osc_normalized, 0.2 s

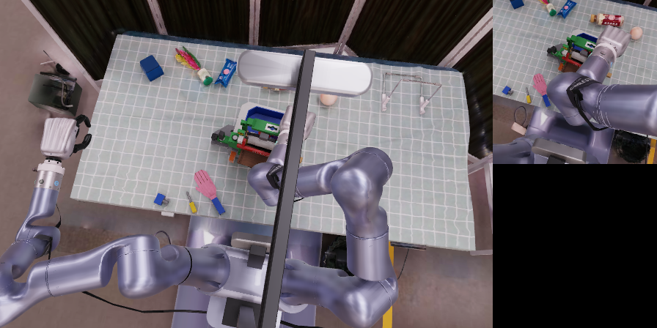R 392 -42 278, 8 43 -90, 98 -18 -1, 31, tips -29 93 114, -47 118 137, -41 79 80, -55 82 68, -71 77 58. L 319 500 283, 50 -41 -76, 85 7 52, 18, tips 8 102 117, 30 115 146, 33 77 94, 46 80 80, 63 78 73. Camera 20 15 1177, 28 4 -96, 14 -99 0

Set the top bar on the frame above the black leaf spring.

[-0.012, 0.040, 0.013, 0.000, 0.000, 0.000, 0.81, 0.000, 0.000, 0.000, 0.000, 0.000, 0.000, 0.000, 0.000, 0.000, 0.000, 0.000, 0.000, 0.000, 0.000, 0.000, 0.000, 0.000, 0.000, 0.000, 0.000, 0.000, 0.53, 0.000, 0.000, 0.000, 0.000, 0.000, 0.000, 0.000, 0.000, 0.000, 0.000, 0.000, 0.000, 0.000, 0.000, 0.000]
